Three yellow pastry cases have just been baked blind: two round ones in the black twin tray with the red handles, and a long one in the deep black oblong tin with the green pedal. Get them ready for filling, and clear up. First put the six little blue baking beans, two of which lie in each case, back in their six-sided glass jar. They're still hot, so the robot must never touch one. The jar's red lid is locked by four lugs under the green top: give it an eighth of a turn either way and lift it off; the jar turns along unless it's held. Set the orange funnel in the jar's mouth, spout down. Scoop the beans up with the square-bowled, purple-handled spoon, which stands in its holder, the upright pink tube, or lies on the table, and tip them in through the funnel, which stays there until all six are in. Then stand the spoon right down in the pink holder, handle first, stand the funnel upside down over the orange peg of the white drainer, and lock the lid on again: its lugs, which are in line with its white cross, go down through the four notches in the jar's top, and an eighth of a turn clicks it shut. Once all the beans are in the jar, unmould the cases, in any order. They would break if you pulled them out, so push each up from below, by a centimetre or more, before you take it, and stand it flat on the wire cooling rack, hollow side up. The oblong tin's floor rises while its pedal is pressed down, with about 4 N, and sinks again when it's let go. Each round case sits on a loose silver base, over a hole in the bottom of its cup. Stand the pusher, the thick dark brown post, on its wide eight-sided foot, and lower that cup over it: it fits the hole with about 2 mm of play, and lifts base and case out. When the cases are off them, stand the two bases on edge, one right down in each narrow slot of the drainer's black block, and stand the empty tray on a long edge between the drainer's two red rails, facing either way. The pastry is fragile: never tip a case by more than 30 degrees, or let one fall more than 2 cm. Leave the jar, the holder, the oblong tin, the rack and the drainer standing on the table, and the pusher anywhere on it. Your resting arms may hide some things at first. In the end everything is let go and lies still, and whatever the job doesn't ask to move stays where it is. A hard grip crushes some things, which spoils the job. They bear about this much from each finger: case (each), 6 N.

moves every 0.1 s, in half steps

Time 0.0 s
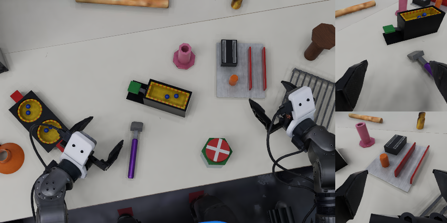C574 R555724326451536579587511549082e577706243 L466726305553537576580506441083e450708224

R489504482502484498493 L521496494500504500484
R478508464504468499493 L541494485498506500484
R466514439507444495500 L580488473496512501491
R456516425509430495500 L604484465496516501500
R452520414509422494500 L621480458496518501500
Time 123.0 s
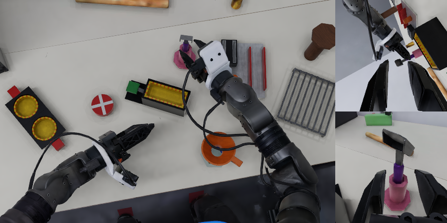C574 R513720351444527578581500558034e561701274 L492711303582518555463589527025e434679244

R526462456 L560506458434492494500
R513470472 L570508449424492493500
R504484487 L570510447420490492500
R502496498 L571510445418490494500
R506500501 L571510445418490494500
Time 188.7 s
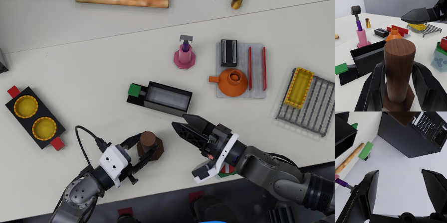C574 R505700304417507555463419454052e585691258 L491716297575515564565502424032e440699226

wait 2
L500508502
L500514502
L500520502498500502490
L502522500
L502522498
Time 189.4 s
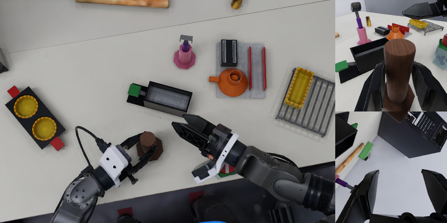C574 R505700304417507555463419454052e585691258 L491718298575516564565502424032e441700226

L502520500
L502516500
L502512498
L502506498
L502504498
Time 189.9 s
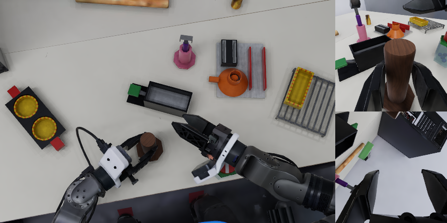C574 R505700304417507555463419454052e585691258 L491720298575516564565502424032e442701226

L502506498
L502506498
L502504498
hold
hold
hold
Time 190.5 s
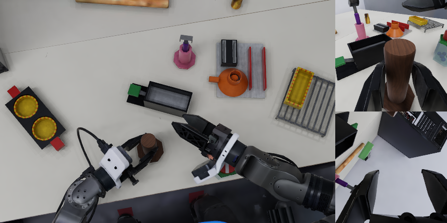C574 R505700304417507555463419454052e585691258 L491721298575516564565502424032e442701226

L502500500500500500522
L500500500500500500522
L500500500500500500516
hold
hold
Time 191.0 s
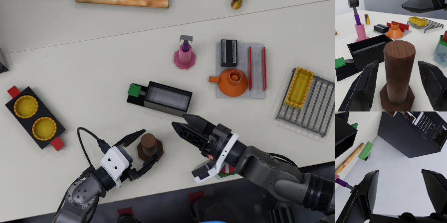C574 R505700304417507555463419454052e585691258 L491721298575516564564502424053e442701226

hold
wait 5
R500482500500500500525 L484496487
R500466500500500500525 L468494474
R499462506493502503514 L459478466
R498466510485504503500 L459462468
